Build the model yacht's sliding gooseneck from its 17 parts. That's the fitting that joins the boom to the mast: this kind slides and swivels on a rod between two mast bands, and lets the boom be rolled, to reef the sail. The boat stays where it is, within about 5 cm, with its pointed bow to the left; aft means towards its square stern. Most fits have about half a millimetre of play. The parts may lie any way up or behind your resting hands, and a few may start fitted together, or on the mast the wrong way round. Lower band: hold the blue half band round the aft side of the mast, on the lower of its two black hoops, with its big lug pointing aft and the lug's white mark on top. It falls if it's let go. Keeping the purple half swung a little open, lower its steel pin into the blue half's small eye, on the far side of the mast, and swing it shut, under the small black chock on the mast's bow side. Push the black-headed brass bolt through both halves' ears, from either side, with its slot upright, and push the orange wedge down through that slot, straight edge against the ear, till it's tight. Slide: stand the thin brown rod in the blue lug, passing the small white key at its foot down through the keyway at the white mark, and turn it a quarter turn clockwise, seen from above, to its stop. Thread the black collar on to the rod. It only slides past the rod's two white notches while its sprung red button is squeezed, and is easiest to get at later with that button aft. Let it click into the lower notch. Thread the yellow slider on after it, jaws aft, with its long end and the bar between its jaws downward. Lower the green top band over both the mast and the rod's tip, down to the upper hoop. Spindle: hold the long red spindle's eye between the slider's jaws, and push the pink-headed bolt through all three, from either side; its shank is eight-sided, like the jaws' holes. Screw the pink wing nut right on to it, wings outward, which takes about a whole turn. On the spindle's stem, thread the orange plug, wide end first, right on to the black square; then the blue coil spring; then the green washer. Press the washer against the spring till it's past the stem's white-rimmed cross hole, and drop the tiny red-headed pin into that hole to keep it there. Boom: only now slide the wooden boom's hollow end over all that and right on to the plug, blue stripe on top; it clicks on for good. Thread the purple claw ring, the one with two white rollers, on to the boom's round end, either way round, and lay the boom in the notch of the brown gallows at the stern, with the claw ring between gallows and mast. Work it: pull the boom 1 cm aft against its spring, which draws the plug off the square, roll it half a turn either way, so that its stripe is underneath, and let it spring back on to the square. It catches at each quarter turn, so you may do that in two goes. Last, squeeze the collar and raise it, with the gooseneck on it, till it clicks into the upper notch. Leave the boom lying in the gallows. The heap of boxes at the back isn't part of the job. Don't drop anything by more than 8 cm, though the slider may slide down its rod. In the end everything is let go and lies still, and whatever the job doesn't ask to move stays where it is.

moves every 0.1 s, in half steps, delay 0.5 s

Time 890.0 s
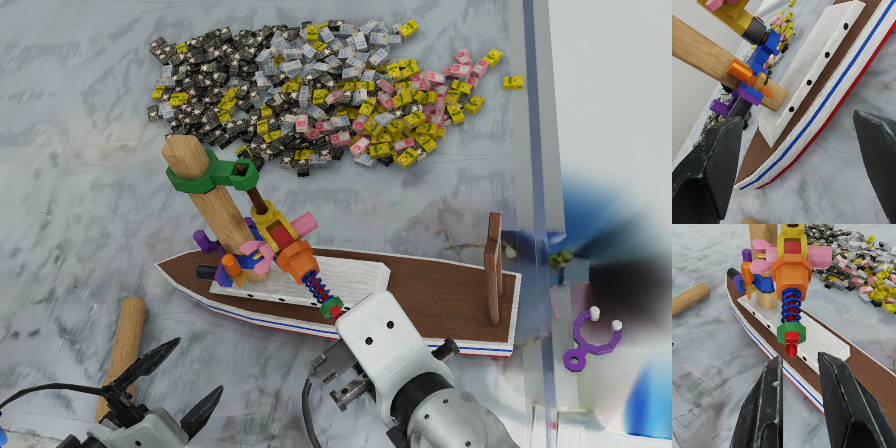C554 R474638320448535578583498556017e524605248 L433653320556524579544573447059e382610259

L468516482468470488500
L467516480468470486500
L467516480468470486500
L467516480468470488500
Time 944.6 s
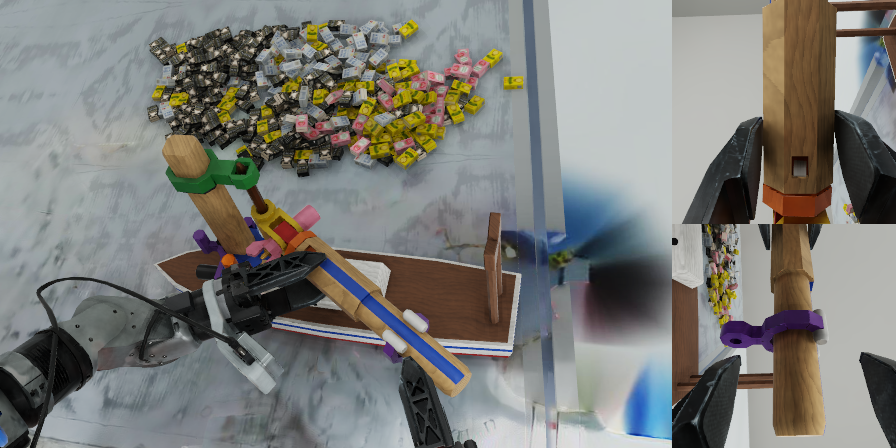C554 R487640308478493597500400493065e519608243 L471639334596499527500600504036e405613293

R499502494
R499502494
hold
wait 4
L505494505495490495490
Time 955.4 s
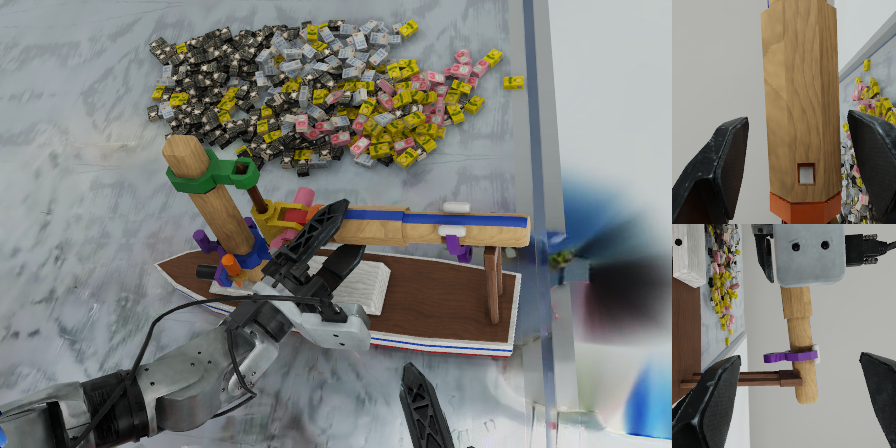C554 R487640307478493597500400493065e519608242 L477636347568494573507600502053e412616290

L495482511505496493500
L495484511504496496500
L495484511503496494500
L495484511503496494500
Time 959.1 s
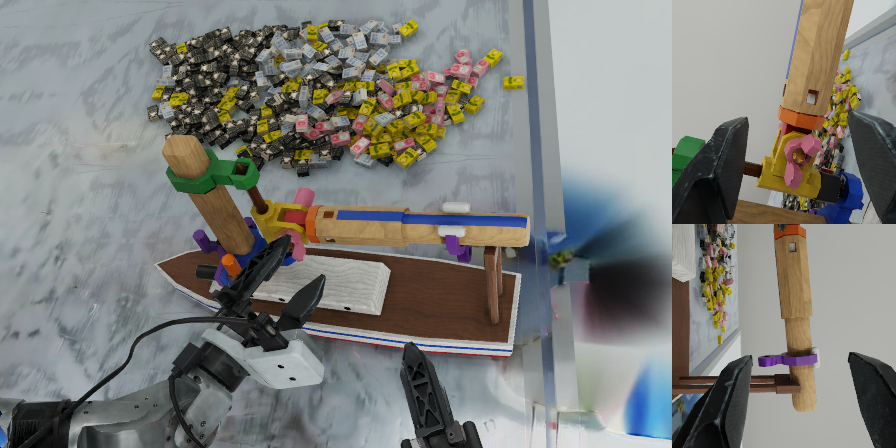C554 R488640313479491597497400490052e518610245 L465634336559501581528593479053e399613288

R510496531504506496500 L479496511479478458500
R510496531504506498500 L479500513479476460500
R510494533504506498500 L478504515479476460500
R512494533504506498500 L476508515479474462500
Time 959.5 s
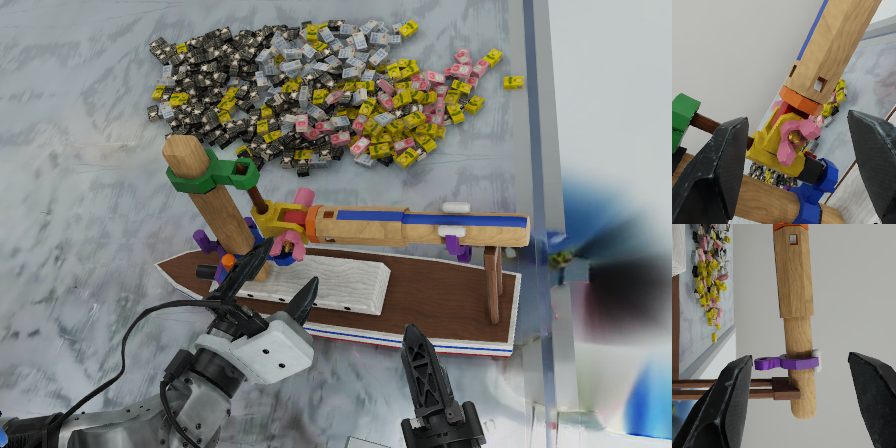C554 R489640317481490598496401489052e518611248 L462634336550505586548581468053e398616284

R510494533502506498500 L476512515479472462500
R510494533502506498500 L476514515481472462500
R510492533504506498500 L474516517481472462500
R512492533504506498500 L474516517481470462500
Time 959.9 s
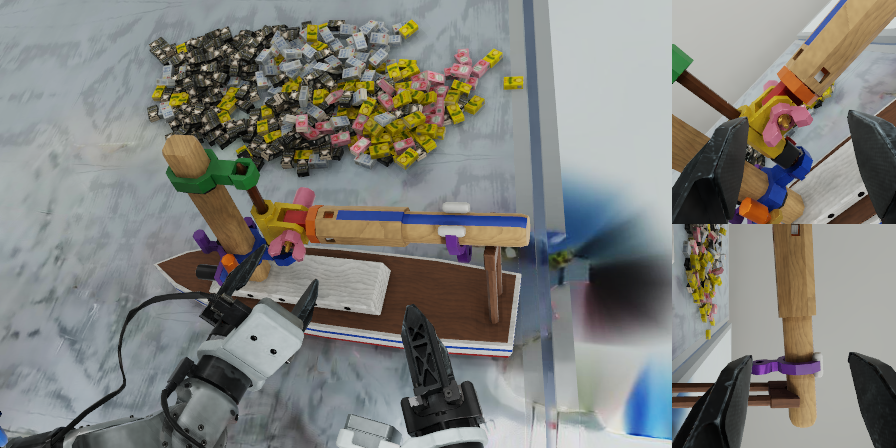C554 R489639321483488598493401487052e517612251 L461636335542509590568563462053e399618280

R512492533504506498500 L474516517481470462500
R509492525 L477508513487476475500
R509492523 L477506513489478479500
R509492521502504500500 L479506513489478479500
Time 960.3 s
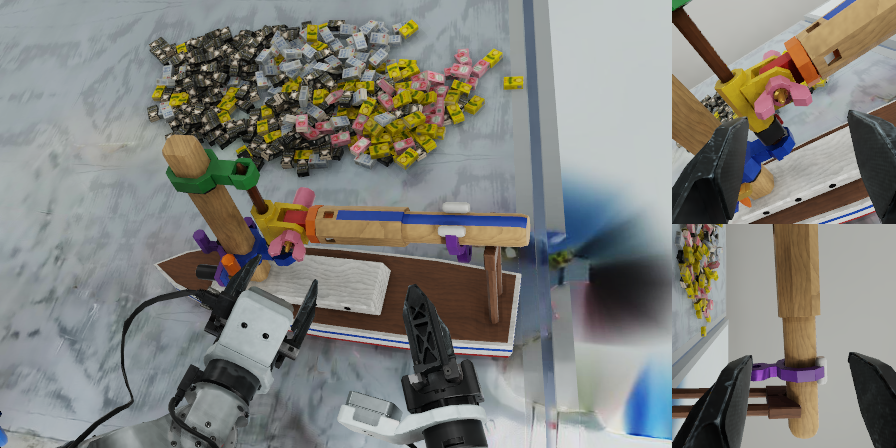C554 R490639326485488598492401486052e516612254 L459640336533514593583542464053e402621276

R507490523502506500500 L481508510489478477500
R506492519 L481504508492484485500
R506492517 L483502508494484487500
R508492519 L483502508494484487500
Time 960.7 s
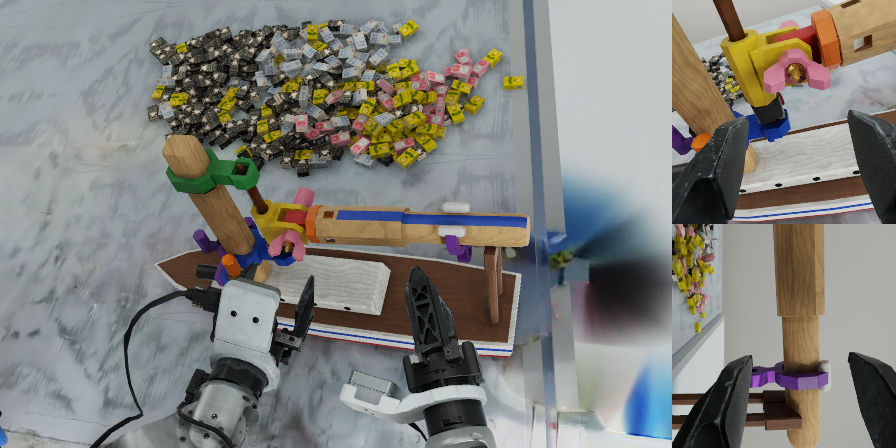C554 R491638330487487598490402485052e515613256 L457643338524519595593524472053e405623274

R506490519504504498500 L483504508494482485500
R506490519 L481504508492482485500
R506490519 L483502508492484485500
R506490515 L485500506495488489500
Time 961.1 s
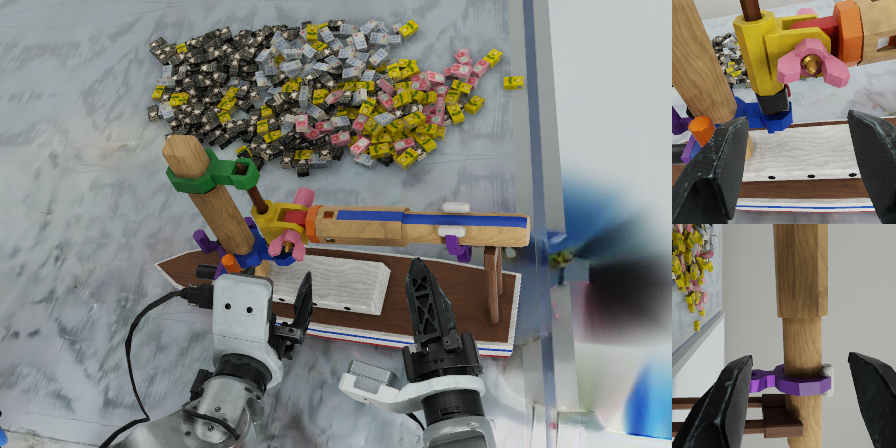C554 R492638332489487598490401486052e514613258 L456644339519522596597513478053e407624272

R505492511 L488500503497490494500
R503492510 L490500501500492498500
R503492510 L490498501500494498500
R503492510 L490496503500494498500
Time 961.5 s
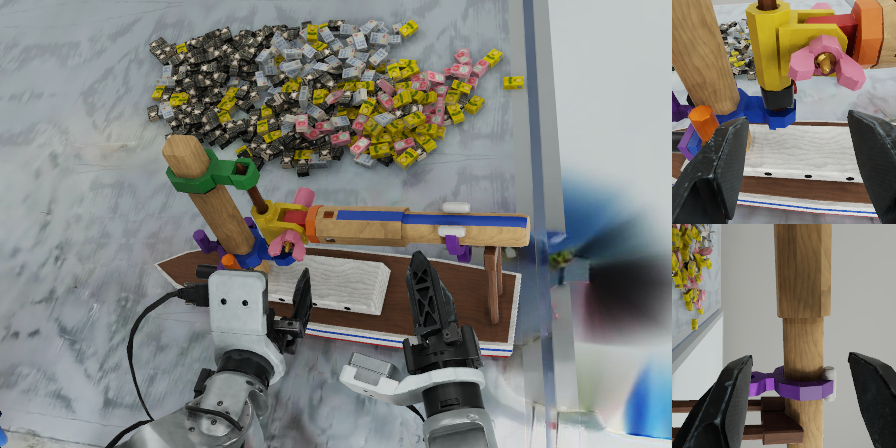C554 R492638333489487599489402485052e514613259 L455645340514524596599505484053e409624272

R503492510 L490496503
R503492510 L490496501500494498500
R503492510 L492496501
R503492510 L492496501
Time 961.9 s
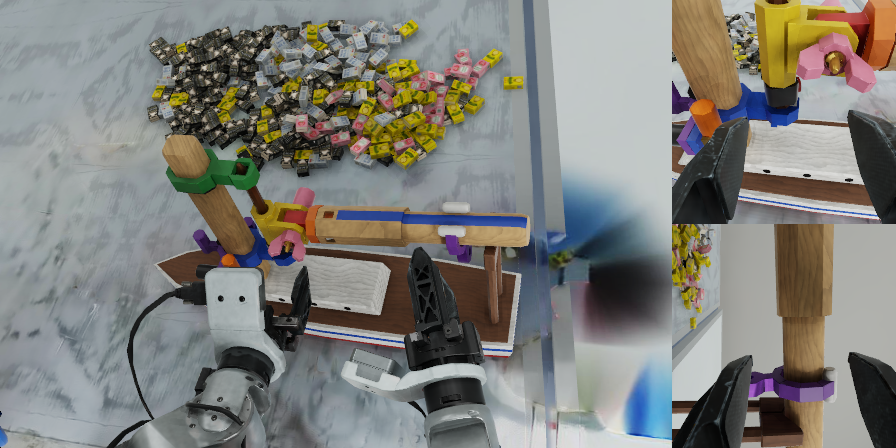C554 R492637334490487599489402485052e514613259 L455646340513526596599502486053e410624271

R503492510 L492496501
R503494508 L492496501
R502496504 L492496501
L494496501
L496496500
hold
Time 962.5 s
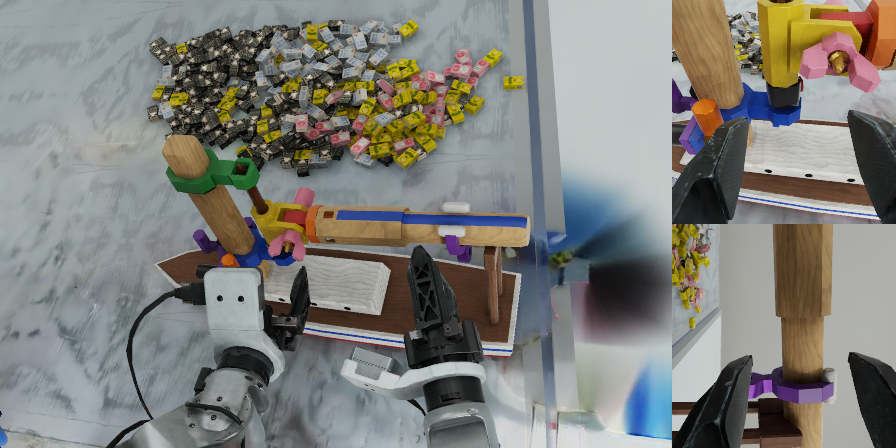C554 R492637335490486599489402485052e514613259 L454646340513526596599502487053e410624272

hold
hold
hold
R498498504
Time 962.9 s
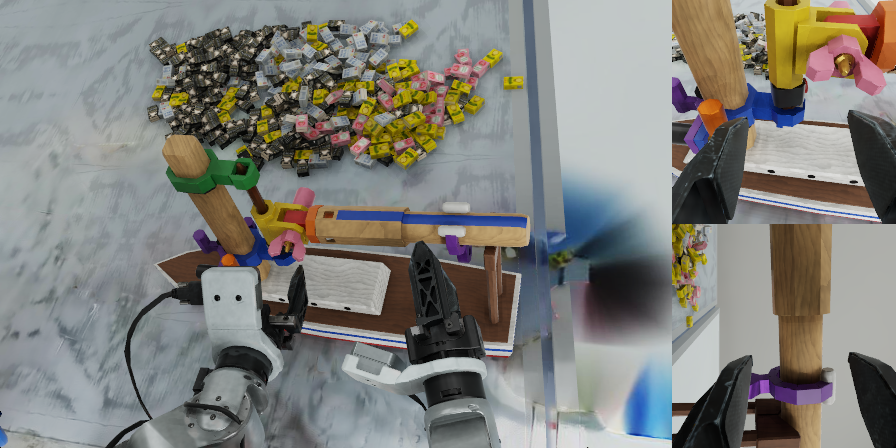C554 R493637335491486599489402485052e514613260 L454645340511526596599501488053e410624271

R499498508
R499498512
R499500512
R499502512
R499502510
R499502512
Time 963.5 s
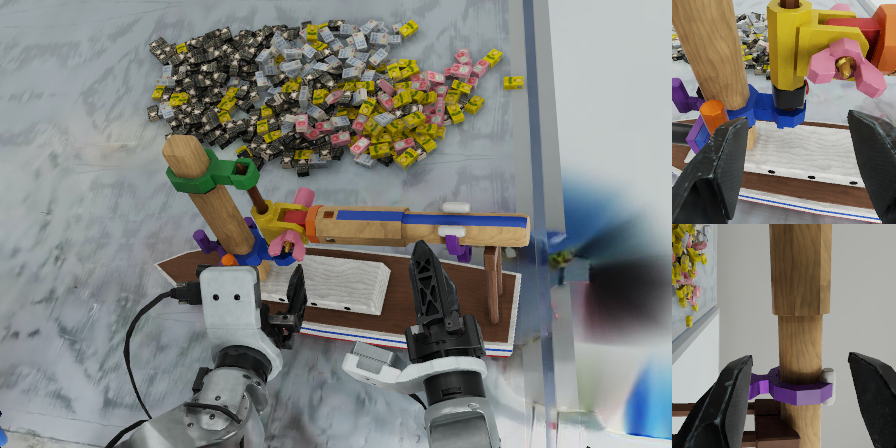C554 R493636336491485598489402484052e514613260 L453645340511526596599501489053e410624271

R499500512
R499500512
R499500510
R499500512
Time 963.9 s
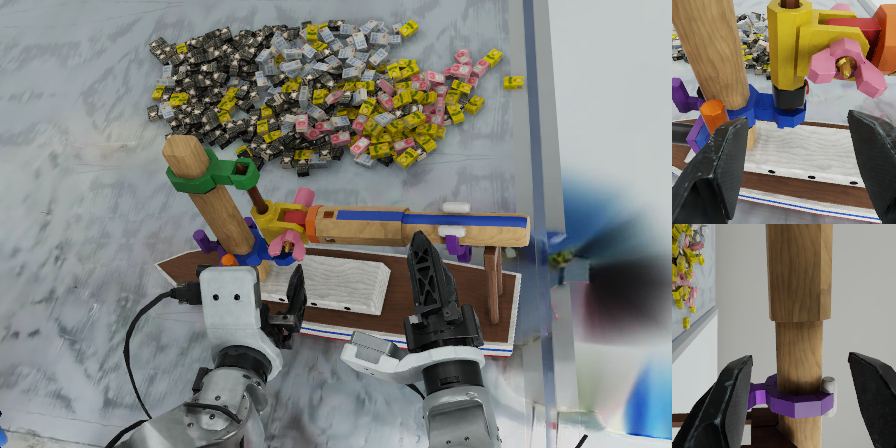C554 R493636338490485598489402484052e514613262 L453645340511526596599501489053e410624271

R499500512
R499500510
R499500510
R499500512
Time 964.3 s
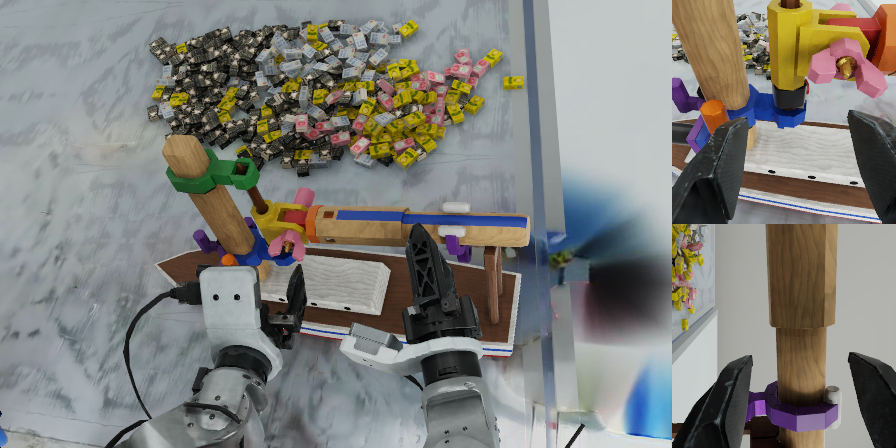C554 R493636340490485598489402484052e513613263 L453645340511526596599501489053e410624271

R499498512
R501500512
R501500510
R501500508
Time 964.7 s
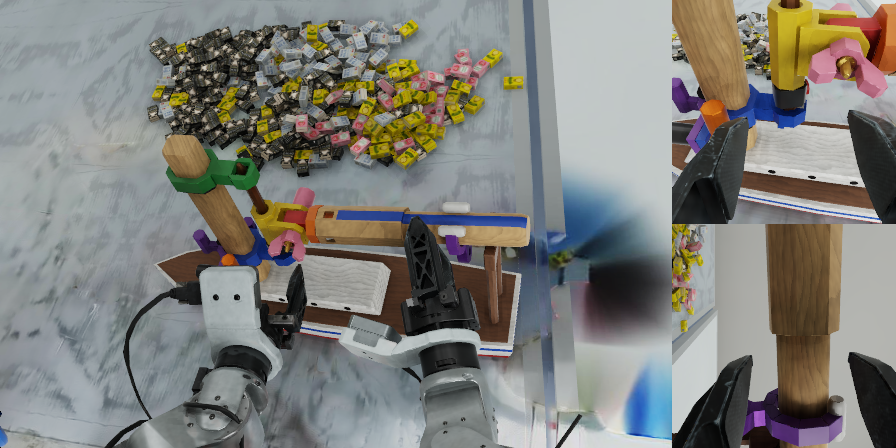C554 R492636341490485598489402484052e513613265 L453645340511526596599501489053e410624271

hold
hold
hold
R500500500500500500460
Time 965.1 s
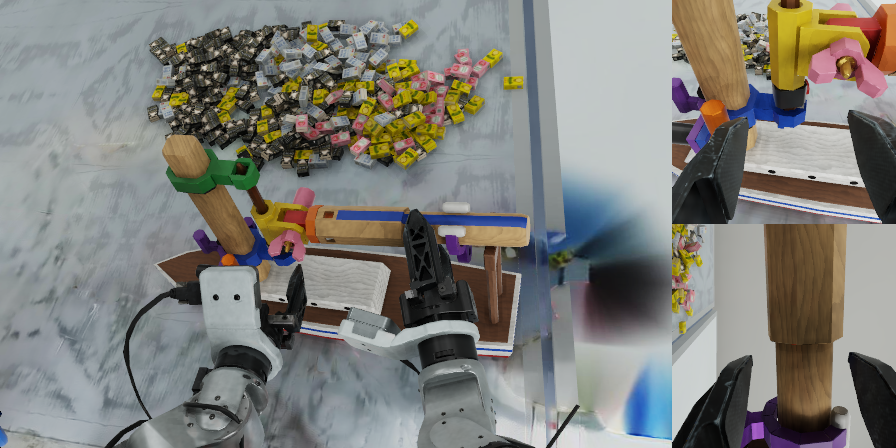C554 R492635343490485598489402484052e512613266 L453645340511526596599501489053e410624271

R500500500500500500460
R500500500500500500460
R500504500498500498470
R500504500498500498470
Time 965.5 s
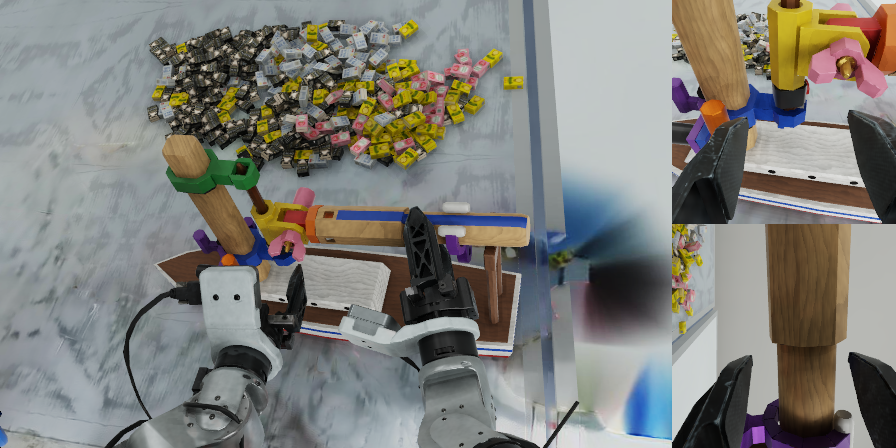C554 R492635344490486598488402485052e512613266 L453645340511526596599501489053e410624271

R500504500498500500470
R500504500
R500504500
R500504500
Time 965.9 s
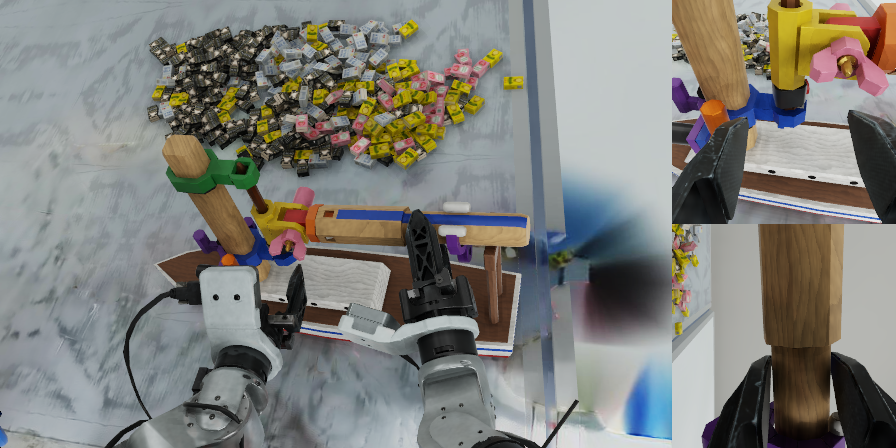C554 R492635344490484598489402483030e512613266 L453645340511526596599501489053e410624271

R500504500
R500504500
R500504500
R500504500
hold
R510502499
R520502498
R526504495
R530504496
R534504496
R534506496498506496490
R536506496498508496490
R540506495498510496490
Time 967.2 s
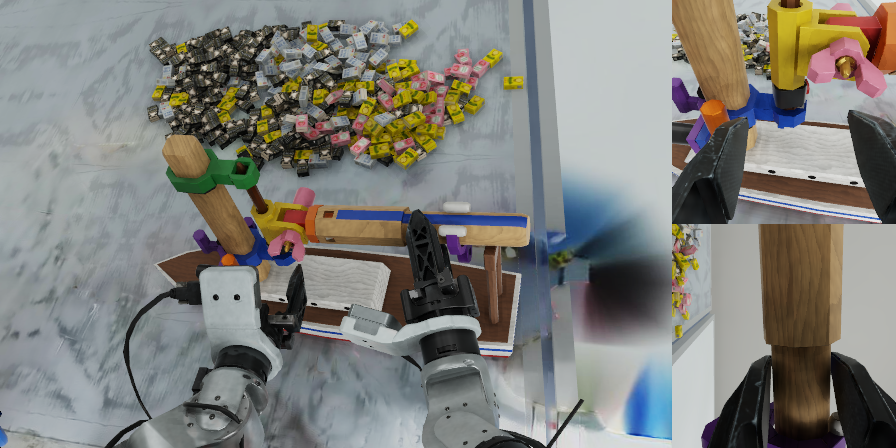C554 R492634344488484598490402483030e513612266 L453645340511526596599501489053e410624271

R542506497498510496490
R544506497498510496490
R544506495499510494490
R544506497499512494490
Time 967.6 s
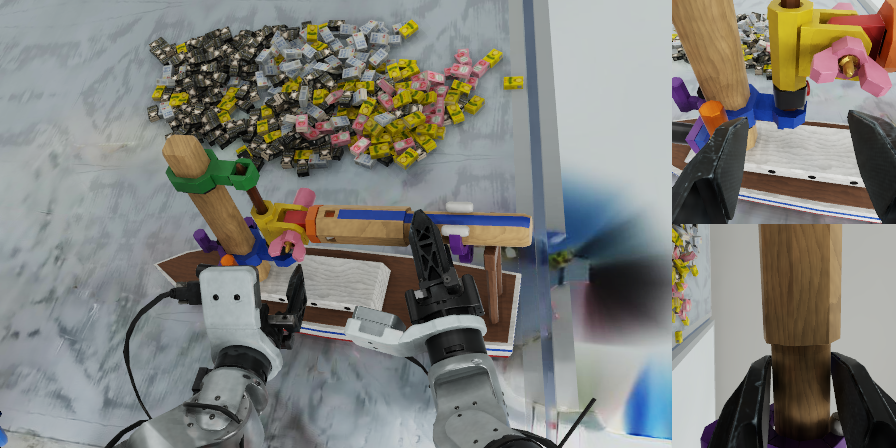C554 R493634344486484598491402483030e514612266 L453645340511526596599501489053e410624271

R542506497499512494490
R542508497497512494490
R538508496497512494490
R538508498497512494490
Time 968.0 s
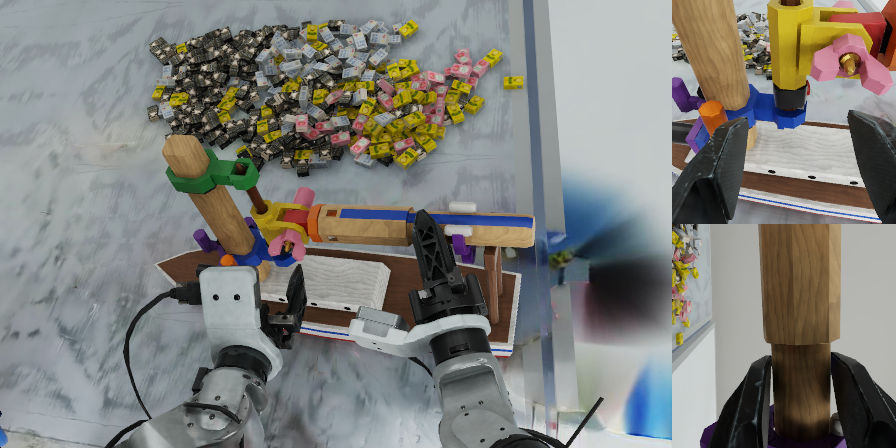C554 R493634343484484597492402483030e514611266 L453645340511526596599501489053e410624271

R538508498497512494490
R538508498497512494490
R538508498497512494490
R542508495497512494490
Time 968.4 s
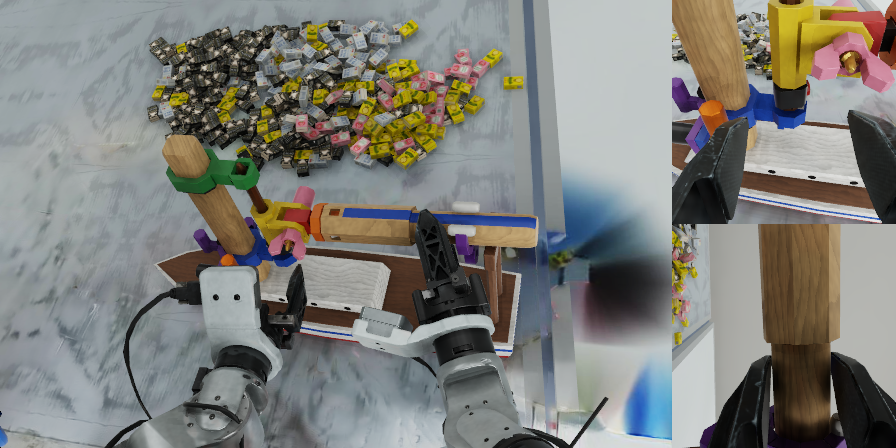C554 R494634343484483597493402482030e515611266 L453645340511526596599501489053e410624271

R546506495497512494490
R550508494497512494490
R550508496497514494490
R544508497497514494490
R544508497497514494490
R544508497497514492490
R544508497497514492490
R544508497497514492490
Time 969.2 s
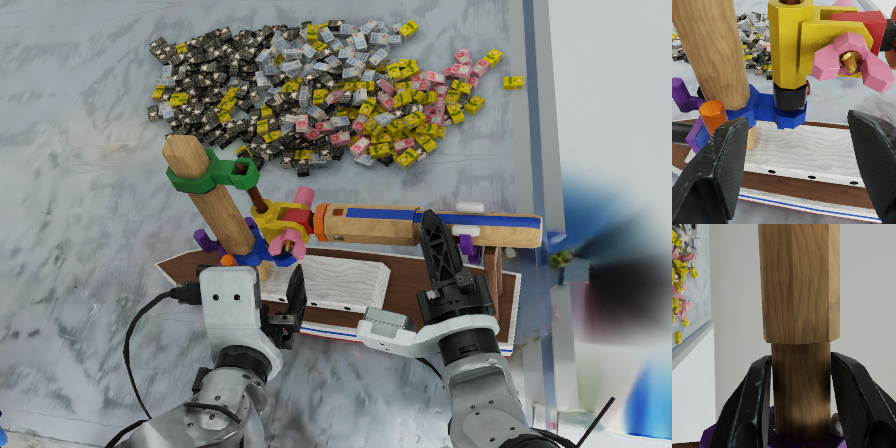C554 R495634343483483597493402482030e515610266 L453645340511526596599501489053e410624271

R544508497497514492490
R544508497497514492490
R544508497497514494490
R544508497481516496490
R544508499466516500490
R542508499454516503490
R540508499452516504490
R538510498452518504490
R538510498452516504490
R538510498452516504490
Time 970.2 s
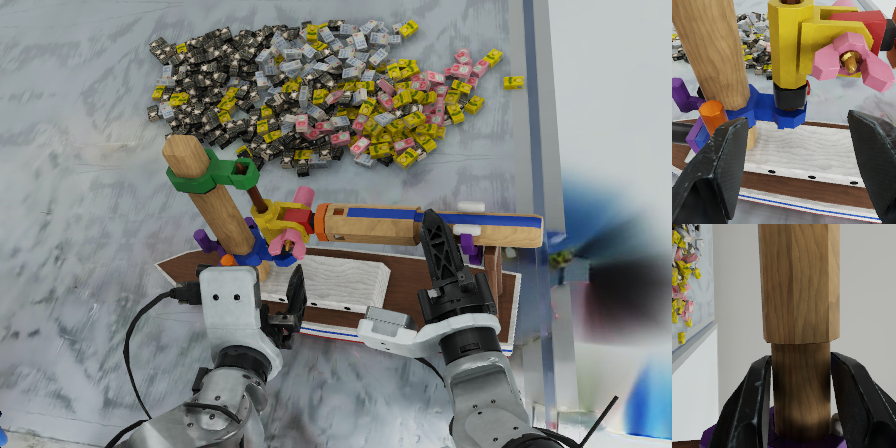C554 R495634343484488598494401487030e517609265 L453645340511526596599501489053e410624271

R538512498450516504490
R540512495450516504490
R540512495452516504490
R540512495452516504490
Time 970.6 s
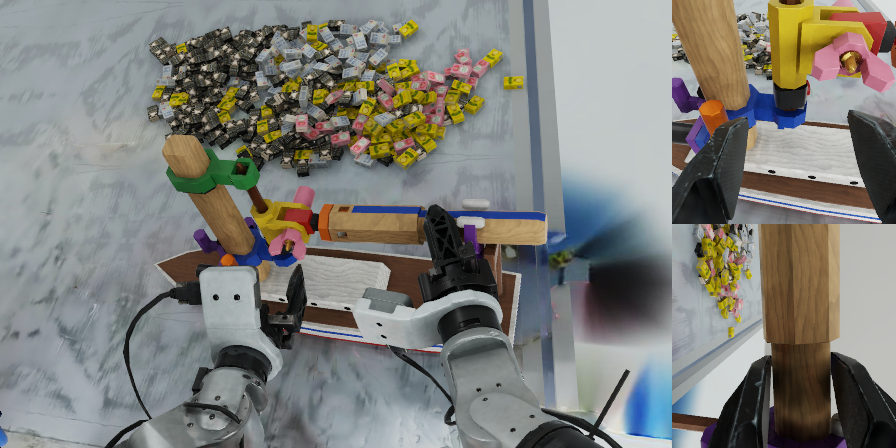C554 R496635343485515598498401515030e523604264 L453645340511526596599501489053e410624271

R542512495452516504490
R541512493450516504490
R539512491450516504490
R539514491450516504490
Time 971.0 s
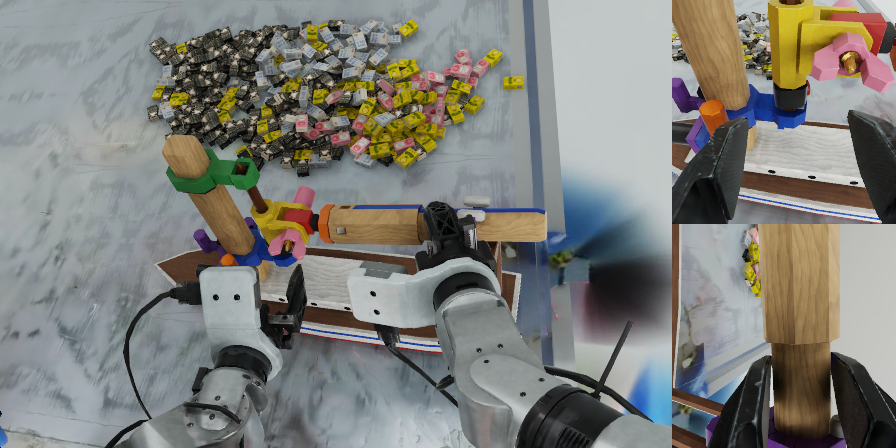C554 R496635343485540590503409541030e526598267 L453645340511526596599501489053e410624271

R541514491450516504490
R541514491450516504490
R541514491450518504490
R541514489448518504490
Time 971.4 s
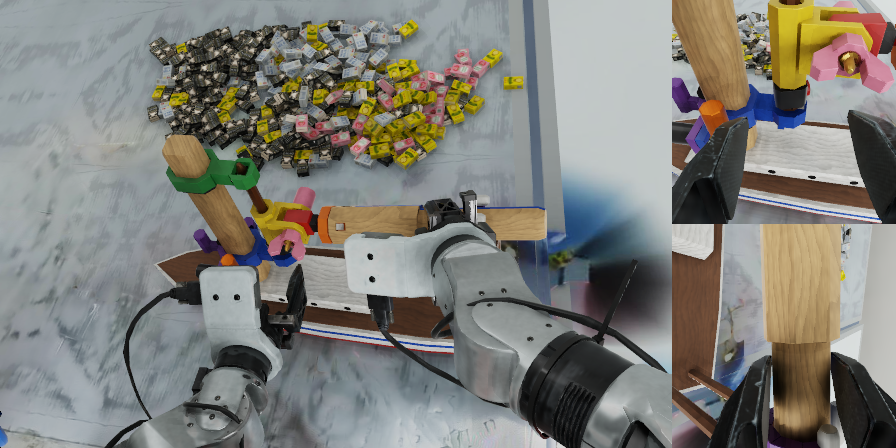C554 R496636343483563576508424565030e527593271 L453645340511526596599501489053e410624271

R539514489448516504490
R539514487448516504490
R539516485448516504490
R539516485464516500490
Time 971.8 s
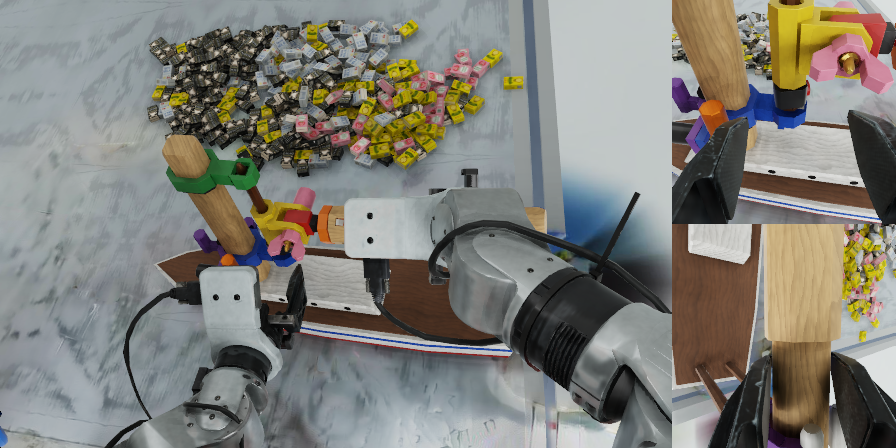C554 R496636342480580556512445583030e526589277 L453645340511526596599501489053e410624271

R541516487479514496490
R539514487489514495490
R539514489491514493490
R539514489493514493490
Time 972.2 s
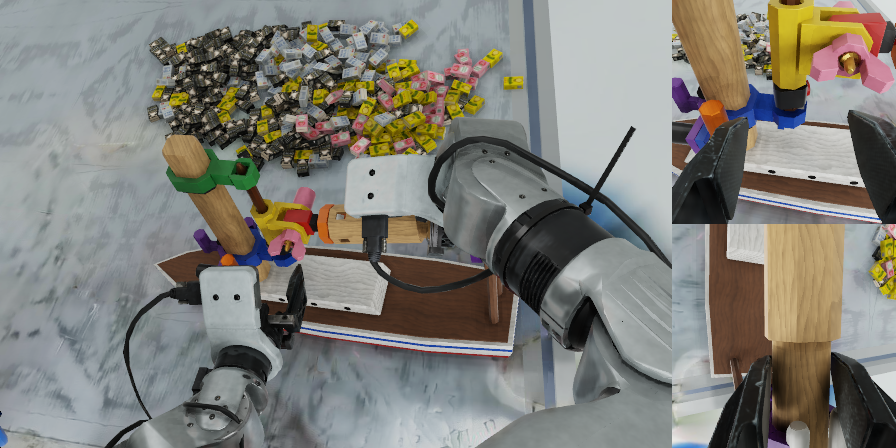C554 R496636342476591533515470594030e522586284 L453645340511526596599501489053e410624271

R539514489493514493490
R539514489493514493490
R539514489493514493490
R527514491493514493490
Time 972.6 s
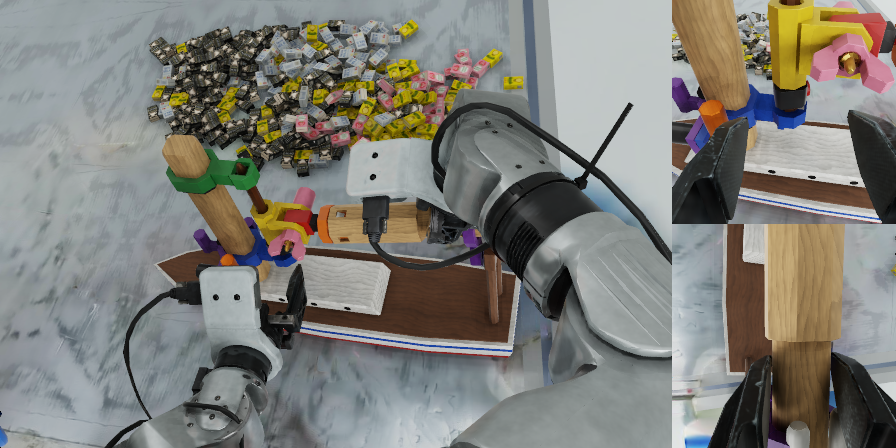C554 R495636342474593524516479596030e520585287 L453645340511526596599501489053e410624271

R517514492493514493490
R507514495493512493490
R504512498495510495490
R500512498495508495490
R500510498498506496490
R500510498498506496490
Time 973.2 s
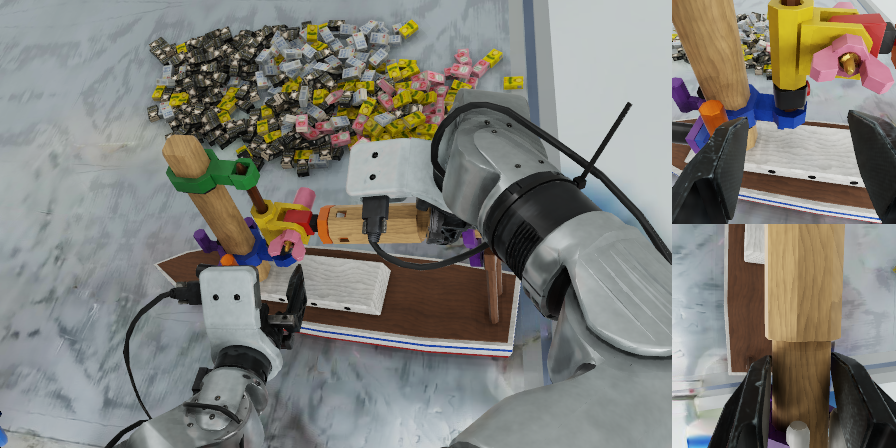C554 R495637341474594524517480597030e520585287 L453645340511526596599501489053e410624271

R496508500
R494508501
R494508501
R492508503
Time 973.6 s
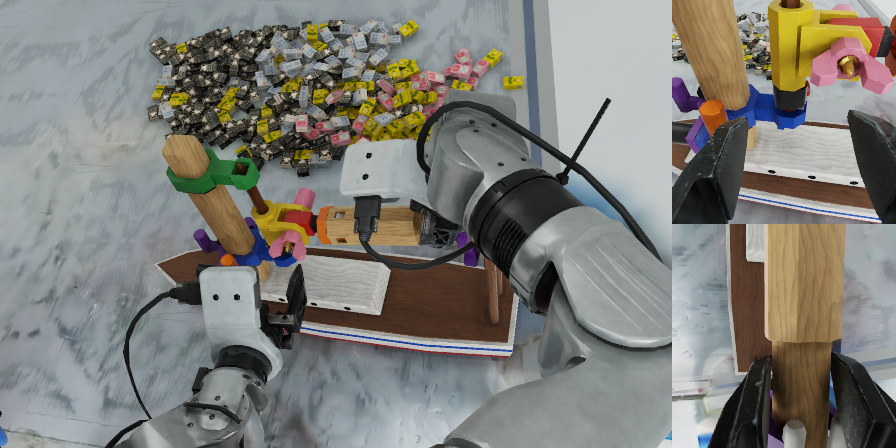C554 R495637341477595522520483596030e519585288 L453645340511526596599501489053e410624271

R492508503
R494506501
R494506501
R494506501
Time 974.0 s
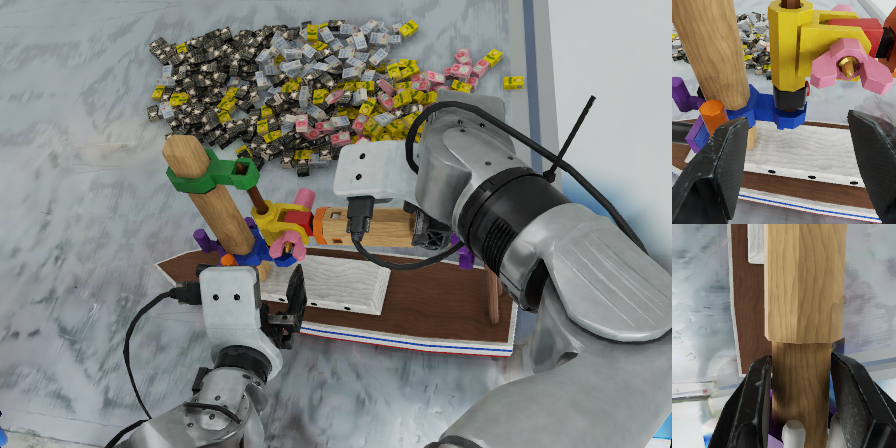C554 R494638341478595521522484596030e518585289 L453645340511526596599501489053e410624271

R494506501
R494506501
R494506501
R494506501
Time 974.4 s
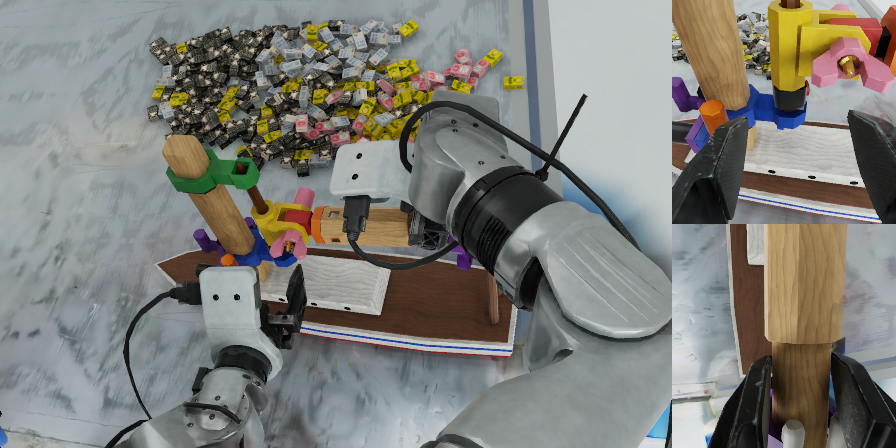C554 R493638341479596521523484596030e517585289 L453645340511526596599501489053e410624271

R496506500
R495500505
R495494509
R495494509
R497496508
R497496508
R497496508
R497496508
R497496508
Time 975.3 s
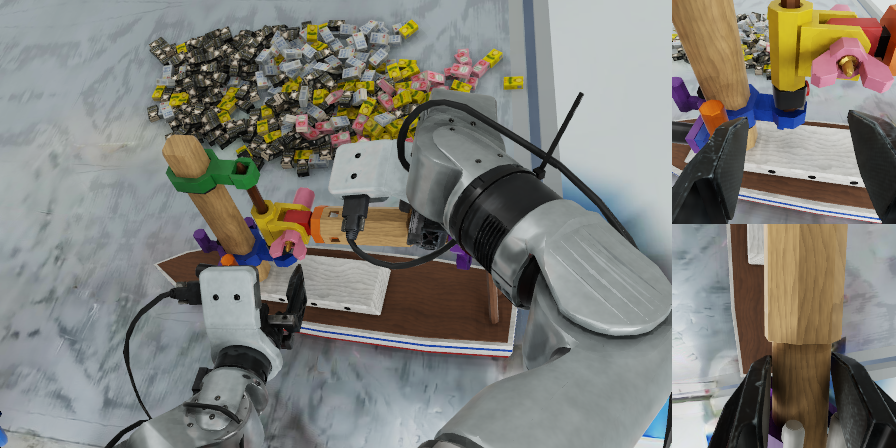C554 R493638341480596520523485596030e517585290 L453645340511526596599501489053e410624271

R497496508
R497496508
R495494509504500502520
R493490509504500502520
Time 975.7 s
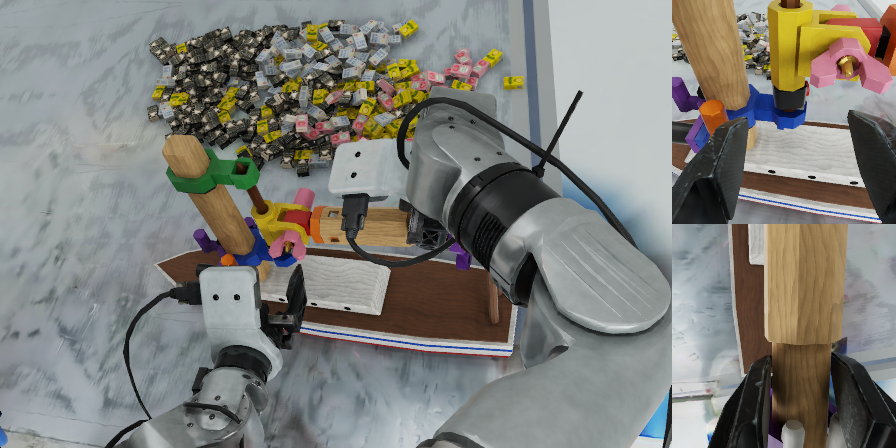C554 R493638341480596519523485596030e517585290 L453645340511526596599501489053e410624271

R495490511504500502518
R501490512
R501490512
R501488512
R501488512
R503488512
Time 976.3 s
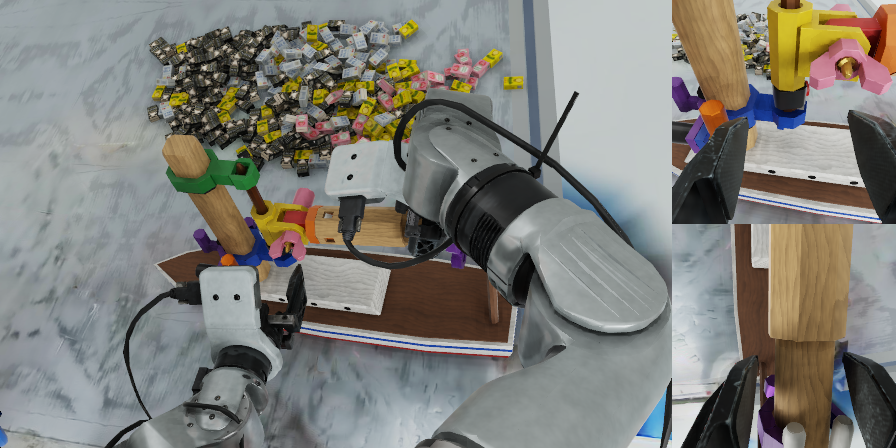C554 R492638341479596519522486597047e516585290 L453645340511526596599501489053e410624271

R503488512
R503488512
R503488512
R503488512
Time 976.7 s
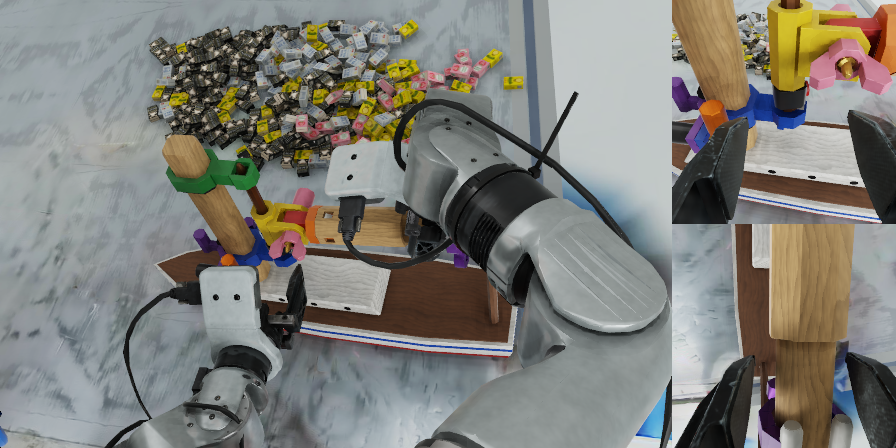C554 R492638341479596519522486597049e516585290 L453645340511526596599501489053e410624271

R501490512
R499492508
R500496504
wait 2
R500498502516500496500
R500500500531498490500
R500502498543498487500
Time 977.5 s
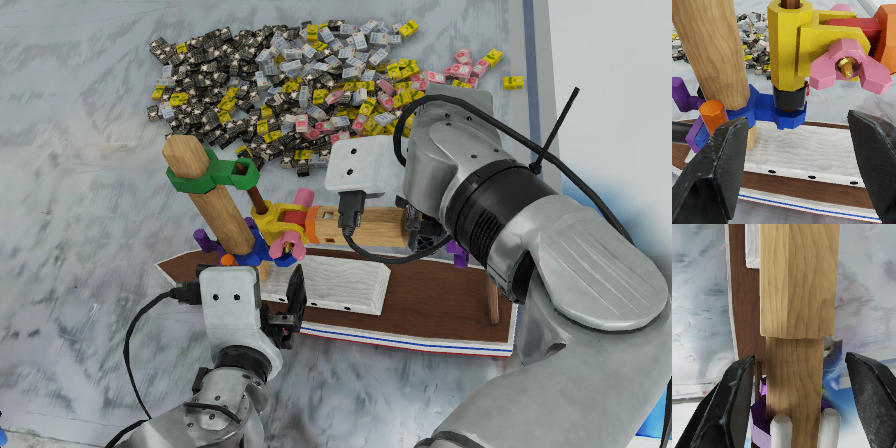C554 R492637342479596521522484596049e517585290 L453645340511526596599501489053e410624271

R498500500546498484500
R496496502548498484500
R496494504549498486500
R498494504549498486500
R498496504549498486500
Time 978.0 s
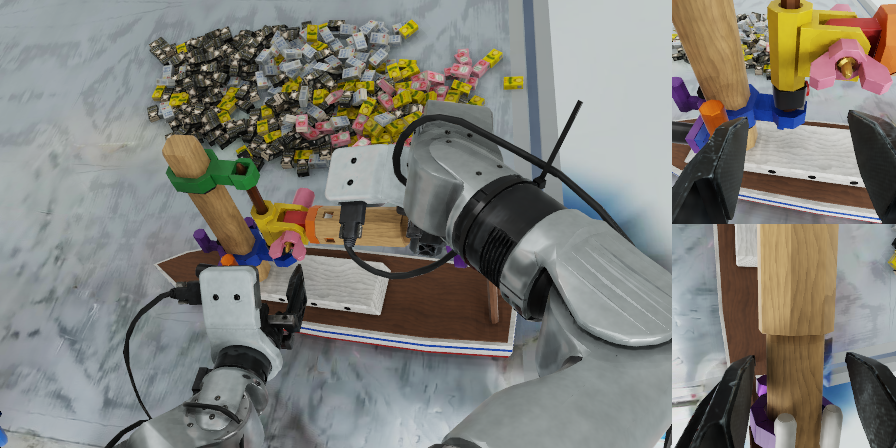C554 R493637342482594530521473594049e519586288 L453645340511526596599501489053e410624271

R501494506549496486500
R501494506549496486500
R498492504549494486500
R496492504549494486500
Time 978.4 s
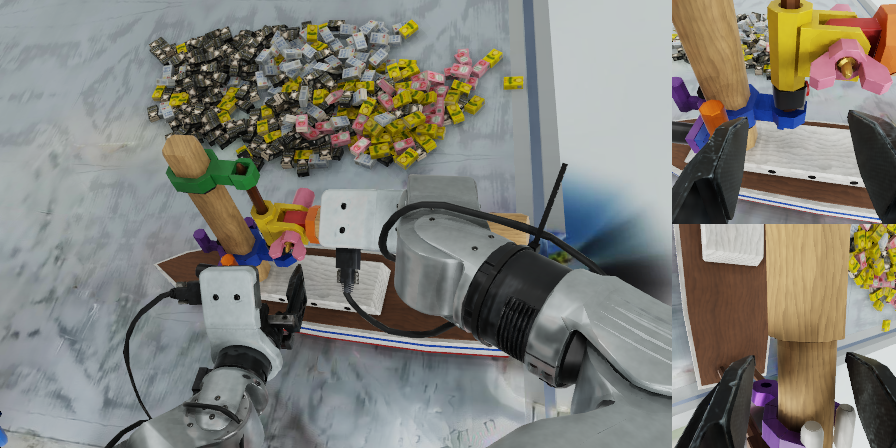C554 R492638342489583554517448583049e522590282 L453645340511526596599501489053e410624271

R496492502549494486500
R494494501549494486500
R498496500547494486500
R498496500547494486500
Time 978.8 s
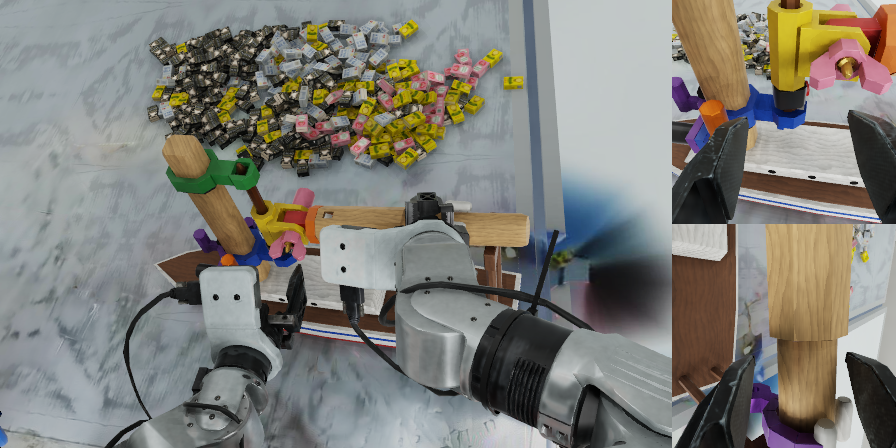C554 R493638342494566575511426566049e523595277 L453645340511526596599501489053e410624271

R498496498546494484500
R496498496546494484500
R495500495546494484500
R497500494547492486500
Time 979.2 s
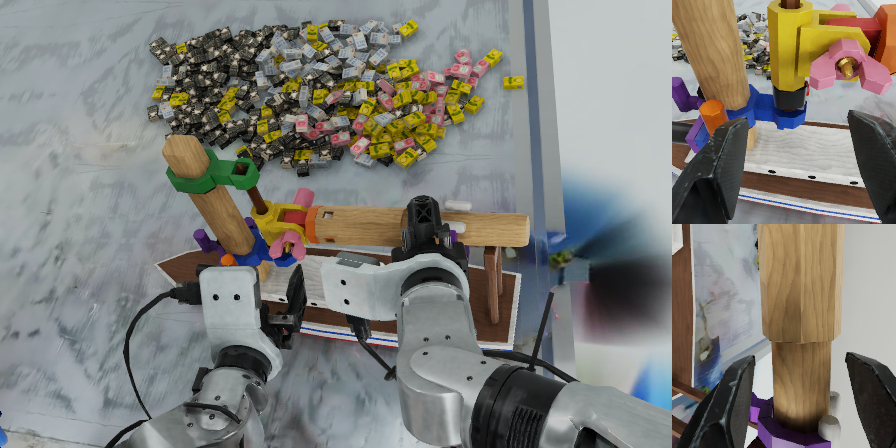C554 R493636343496542591504409542049e522600272 L453645340511526596599501489053e410624271

R497502492545492487500
R497502492545492485500
R497504492529496491500
R499508492513498494500
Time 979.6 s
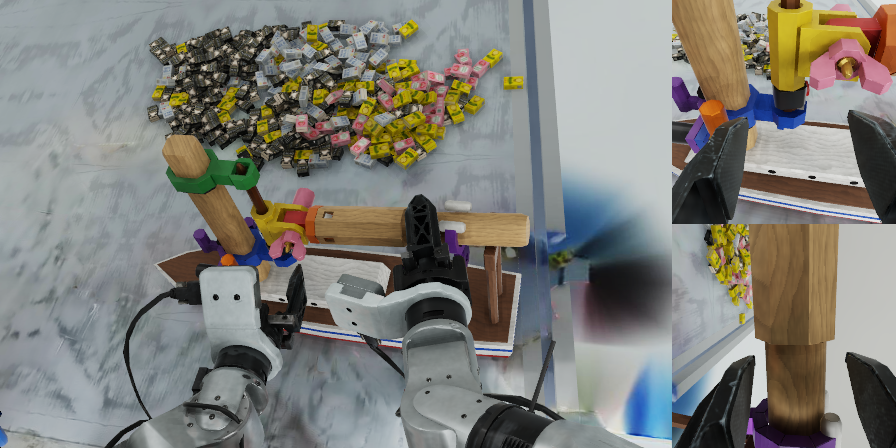C554 R493635344496515599496401515049e519605270 L453645340511526596599501489053e410624271

R499508490
R493510491
R493510491
R493510491
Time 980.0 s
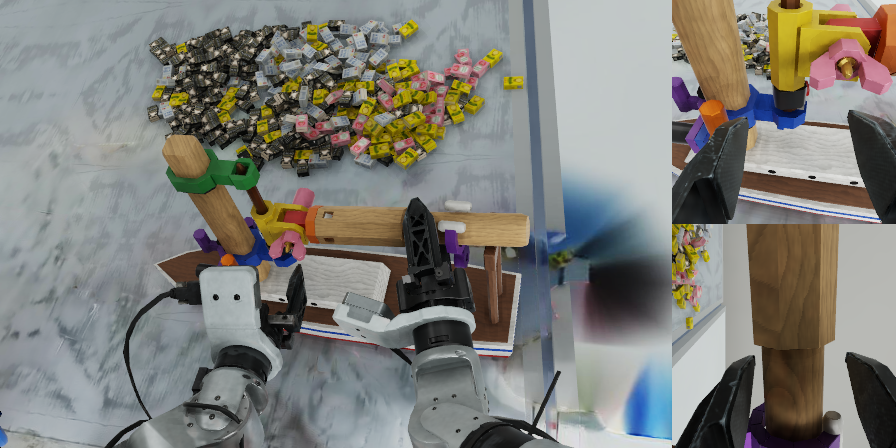C554 R493634345493488599489401488049e514610269 L453645340511526596599501489053e410624271

R493510491
R493510491
R493510491
R493510491
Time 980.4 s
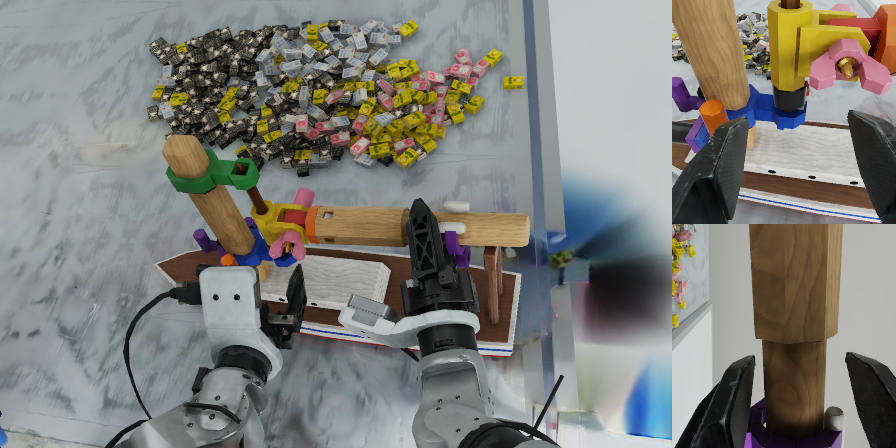C554 R493633345494484599487402483049e513611269 L453645340511526596599501489053e410624271

R493510491
R493510491
R493510491
R493510491
R493508493
R493506495
R496504498
R498502498
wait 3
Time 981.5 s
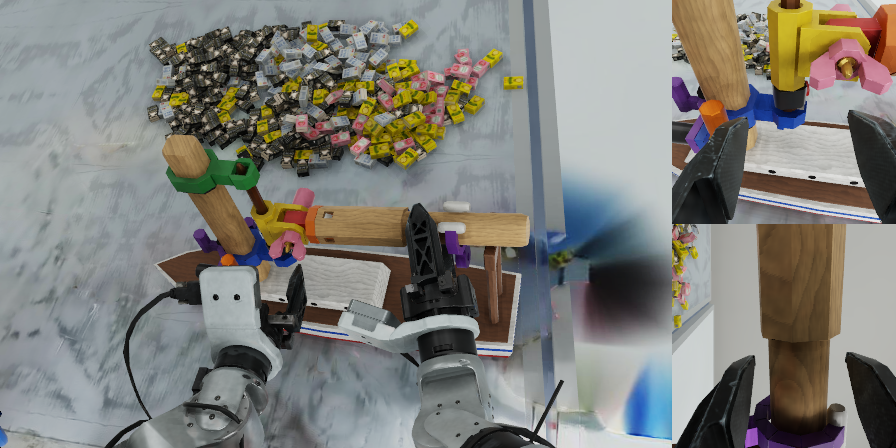C554 R493634344493485599487402484049e513611269 L453645340511526596599501489053e410624271

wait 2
R498502498498498500460
R498502500498500500460
R498502500498500500463
R498500500500500500470
R498500500500500500470
R498500500500500500470
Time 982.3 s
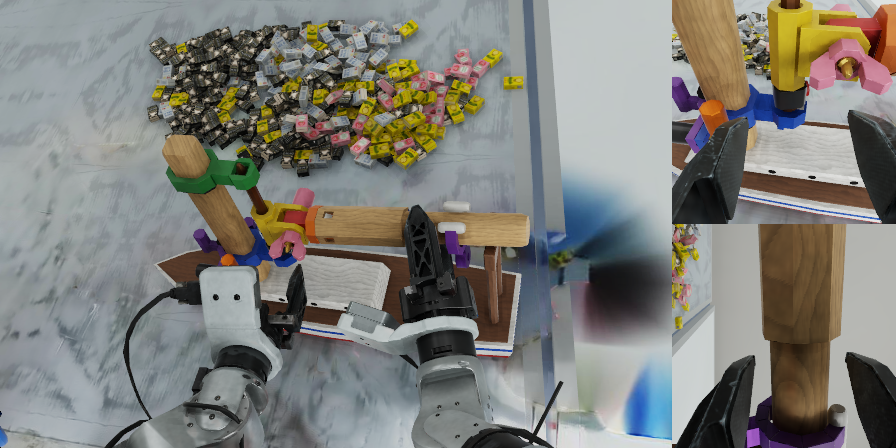C554 R493634344493485599488402484043e513611269 L453645340511526596599501489053e410624271

hold
hold
hold
hold
